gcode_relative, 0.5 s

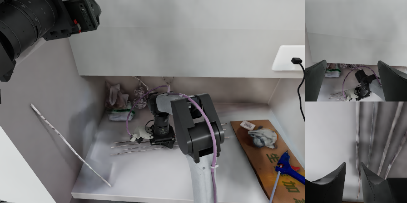R 366 -86 29, -2 -1 -100, 98 20 -2, 24. L 238 131 602, 99 -12 6, -13 -97 21, 87. Camera -163 -23 720, 76 1 -65, 1 -100 0

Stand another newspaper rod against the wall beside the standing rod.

T1 G91 G1 X-2.5 Y-1.3 Z-15.5 A-0.4 B0.3 C-0.7 S19.0
